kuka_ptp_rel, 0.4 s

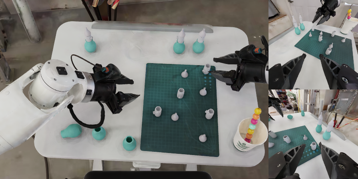R joints -66 -55 82 -70 3 13 70, 531 -202 57, 41 74 -53, 87 -49 0, 41. L joints 60 -43 -42 -104 -34 35 -29, 436 41 73, 33 -68 -66, -91 -42 -2, 47. Camera 0 0 855, 49 4 -87, 3 -100 -2

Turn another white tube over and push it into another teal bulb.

R: PTP_REL {A1 0.19, A2 1.25, A3 -1.87, A4 -0.11, A5 2.00, A6 0.04, A7 -1.19}
R: GRIP(42.1)
L: PTP_REL {A1 -0.78, A2 14.75, A3 2.08, A4 0.29, A5 2.86, A6 -20.29, A7 -23.10}
L: GRIP(46.8)
